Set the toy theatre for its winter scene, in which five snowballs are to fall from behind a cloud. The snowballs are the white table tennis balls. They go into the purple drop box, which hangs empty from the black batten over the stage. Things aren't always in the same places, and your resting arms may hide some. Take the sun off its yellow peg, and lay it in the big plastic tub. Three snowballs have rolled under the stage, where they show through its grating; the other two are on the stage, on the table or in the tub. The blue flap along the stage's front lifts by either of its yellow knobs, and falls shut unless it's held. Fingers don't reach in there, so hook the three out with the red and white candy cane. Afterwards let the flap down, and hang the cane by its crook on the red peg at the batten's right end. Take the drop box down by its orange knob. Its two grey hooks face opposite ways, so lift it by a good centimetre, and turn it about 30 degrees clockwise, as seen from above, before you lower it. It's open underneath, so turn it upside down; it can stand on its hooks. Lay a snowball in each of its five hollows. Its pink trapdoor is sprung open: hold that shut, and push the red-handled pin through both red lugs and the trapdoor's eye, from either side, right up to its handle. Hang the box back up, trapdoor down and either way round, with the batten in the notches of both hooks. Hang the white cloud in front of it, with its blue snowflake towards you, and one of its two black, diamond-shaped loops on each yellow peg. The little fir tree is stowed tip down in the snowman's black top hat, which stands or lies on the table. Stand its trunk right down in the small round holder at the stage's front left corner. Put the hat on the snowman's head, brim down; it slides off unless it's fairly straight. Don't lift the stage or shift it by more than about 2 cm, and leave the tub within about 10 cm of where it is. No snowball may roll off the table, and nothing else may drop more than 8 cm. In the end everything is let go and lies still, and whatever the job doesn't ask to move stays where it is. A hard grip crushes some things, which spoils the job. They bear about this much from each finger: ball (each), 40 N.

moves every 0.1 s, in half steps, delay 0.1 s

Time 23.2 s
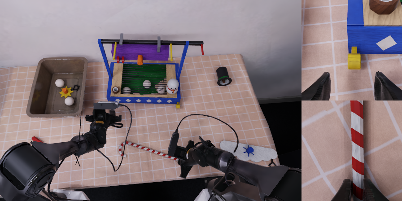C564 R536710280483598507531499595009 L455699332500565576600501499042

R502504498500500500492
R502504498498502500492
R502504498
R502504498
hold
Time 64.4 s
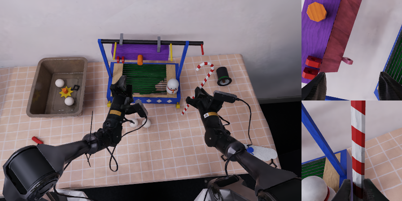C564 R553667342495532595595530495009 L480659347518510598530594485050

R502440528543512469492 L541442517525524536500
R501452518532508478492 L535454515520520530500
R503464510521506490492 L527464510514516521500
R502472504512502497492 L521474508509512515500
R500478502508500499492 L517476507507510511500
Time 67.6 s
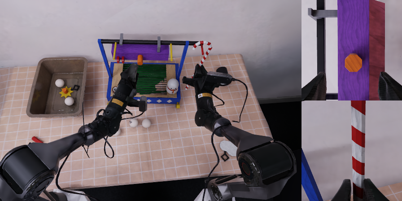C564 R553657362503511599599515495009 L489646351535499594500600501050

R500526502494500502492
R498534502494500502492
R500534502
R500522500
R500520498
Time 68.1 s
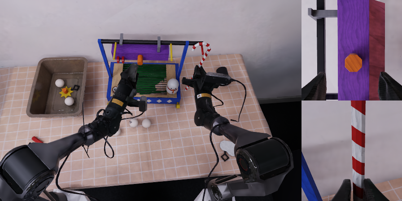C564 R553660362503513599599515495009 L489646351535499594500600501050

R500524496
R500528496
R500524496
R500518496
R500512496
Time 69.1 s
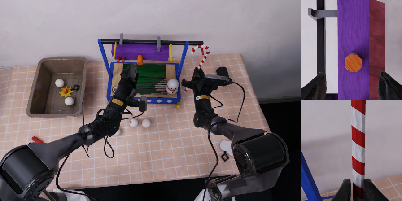C564 R553663362503513599599515494009 L489646351535499594500600501050

hold
hold
hold
L506500521
L513500541
L513502537
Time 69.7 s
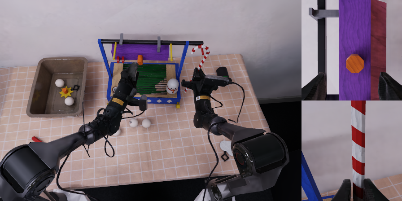C564 R553663362503513599599516495009 L490646353535499594501600501050

L513506535
L515506535
L514504531
L512506525
L510506521
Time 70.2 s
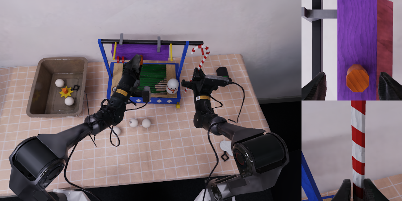C564 R553663362503513599599516495009 L492645360535499594501600501050

L507506515
L503506508
L502506502500500500460
L502506500500500500460
L502504500500500500466
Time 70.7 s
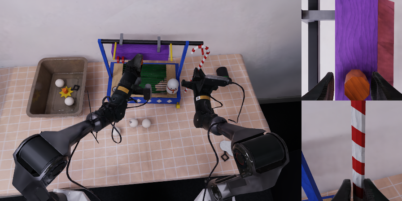C564 R553663362503513599599516495009 L493646362535499594501600501027

L502502500500500500481
L502502500500500500482
L502502500500500500481
L500486500
L500468500
L500470500
L500474500
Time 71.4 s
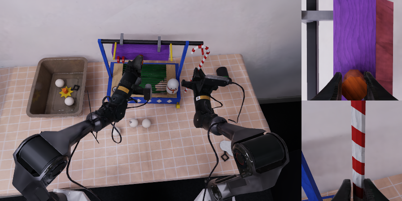C564 R553663362503513599599516495009 L493646362535500594500600500020

L498474500
L498474502
L498474502
L498474500
L498476502
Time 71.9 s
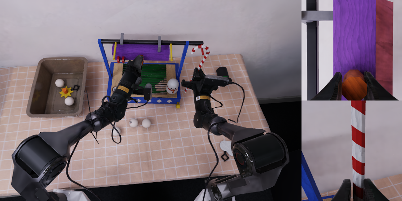C564 R553663362503513599599516495009 L494646362535502594500600498020

L498476502
L498476502
L498476502
L498478502
L496480502
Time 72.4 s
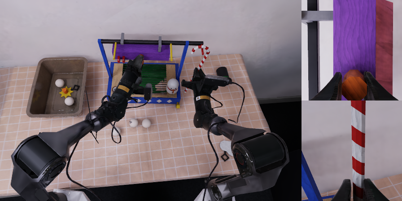C564 R553663362503513599599516495009 L494645362536502593499600498020

L494486500
L496496498
hold
L498504498
L500504498
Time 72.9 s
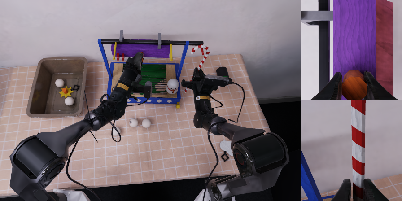C564 R553663362503513599599516495009 L494642363535500594500600500020

L500504498
L500506498
L500506498
L500506498
hold
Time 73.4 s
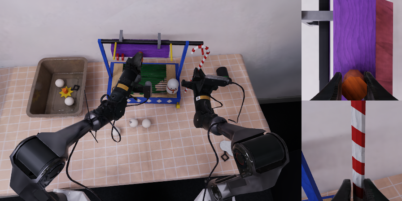C564 R553663362503513599599516495009 L493642363535500594500600500020

hold
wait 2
L502500500500510500490
L504500500502520500490
L506500500502532502490
L506504500500540504490
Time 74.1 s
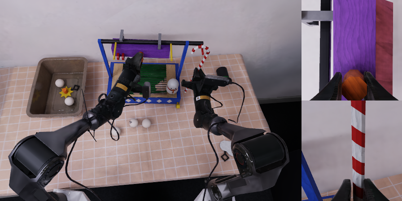C564 R553663362503513599599516495009 L493642363539499592502600501020

L508506501498544504490
L508508501496544504490
L508506501498540504490
L508502503500538502490
L508500505500534500490
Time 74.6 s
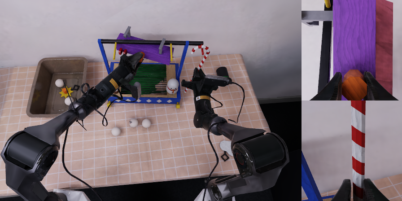C564 R553663362503513599599516495009 L494642363565500576500600500020

L506502506500528500490
L504502506500520500490
L502504506500514500490
L499502508498508500490
L497502510
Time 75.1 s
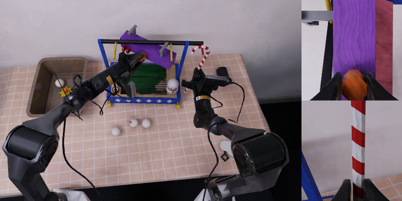C564 R553663362503513599599516495009 L495642363577499563501600501020

L497520512
L497534512
L497542514
L495544514
L493540511
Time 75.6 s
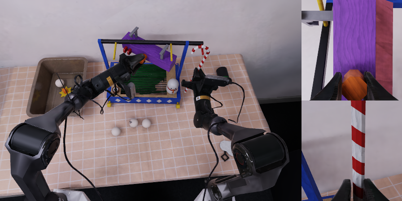C564 R553663362503513599599516495009 L496645363579499561501600501020

L493536509
L495532510
L495530510
L495530510
L495528510
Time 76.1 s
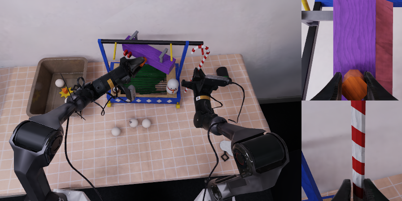C564 R553663362503513599599516495009 L496650363579499561501600501020

L495524510
L495518508
L495514508
L495514508
L495514508
L495514508
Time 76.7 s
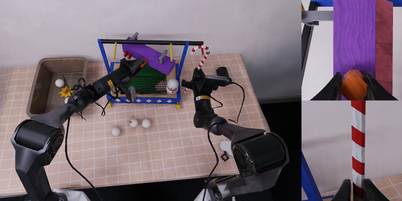C564 R553663362503513599599516495009 L496651363579499561501600501020

L496512506
L498508504
L498504504
hold
hold
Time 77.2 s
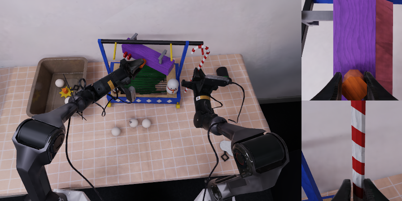C564 R553663362503513599599516495009 L495653364578499562501600500020

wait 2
R500500500500498500532 L500500472
R500500500500498500532 L499500442
R500496500500500500522 L501496432
R499484486 L506486422
R499478468 L509480414506502496490
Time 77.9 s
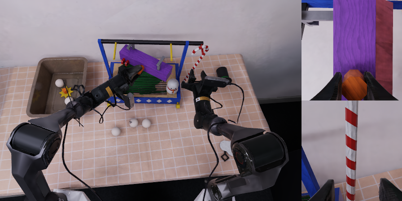C564 R553666361503516599599515495039 L494656357577502564500600497020

R502476454 L506484406504502496490
R501476462 L506484428
R504470452504498500500 L508484428498504494490
R507466438500494502500 L508484422491504491490
R508466428498492504500 L509486410487506489490
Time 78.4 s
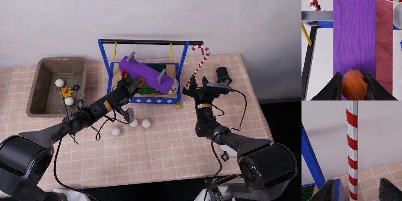C564 R553665354502517598599516495039 L494655343577502564500600497020

R514466427488488503500 L514486427477508482490
R520462427478482500500 L514486447468508479490
R516470449482484497500 L513486469473506482490
R516474449479486488500 L512490477469506483490
R520466445477488482500 L516494477465510483490
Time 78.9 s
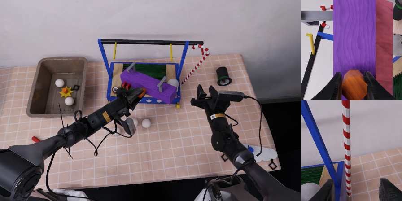C564 R557659338493529595598518502039 L495653331579503561512597480020

R527456438476488476500 L518496475457510481490
R527456436474488472500 L520494476456510478490
R517468457484492479500 L520492476456510478490
R508478479493496487500 L522492478458510479490
R502482494502498494500 L522494478457508481490
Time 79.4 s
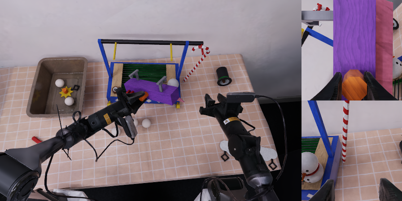C564 R561655327491547588600506507039 L497654327582509556524584452020

R502478502506500498500 L522496478455506480490
R502474502508500499500 L522500478455504482490
R500474502508500499500 L520502478455504482490
R500480502506500498500 L520506478455502484490
R500488502 L520510478453502486490
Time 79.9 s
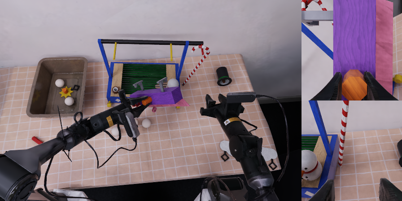C564 R561654327491547588600504508039 L500656324584515552533563429020

R500494502 L520514480453500488490
L520516480453500488490
L520516480453500488490
L520516480453500488490
L520518480453500490490
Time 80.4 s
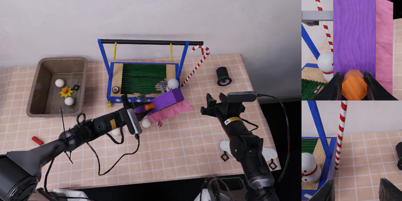C564 R562652327492546588600503507039 L503661320585523547539532414020

L522520480453500490490
L520524482453498490490
L520526482451498490490
L520528482451500490490
L520528482451500490490
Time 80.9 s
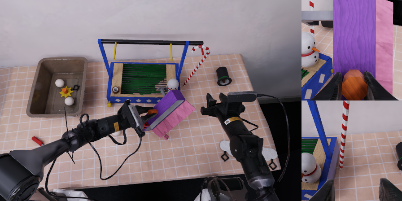C564 R562652327492546588600503507039 L506666316587531539543494410020

L520526480453500490490
L522524478453500490490
L524522478453500490490
L524520478453502488490
L524520476453502488490
